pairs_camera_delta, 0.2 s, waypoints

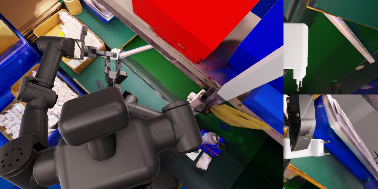R -160 -208 997, -9 -90 43, 84 17 52, 44. L -162 -223 1003, 85 5 52, 51 11 -85, 63. Camera 1056, 0 -25 -97

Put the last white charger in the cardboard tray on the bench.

R: position x=+3 y=+44 z=-9 rotation rx=-3.6 ry=-2.0 rz=+0.7 grip=+1 | L: position x=-14 y=-25 z=+8 rotation rx=+1.2 ry=-2.0 rz=+0.6 grip=-13
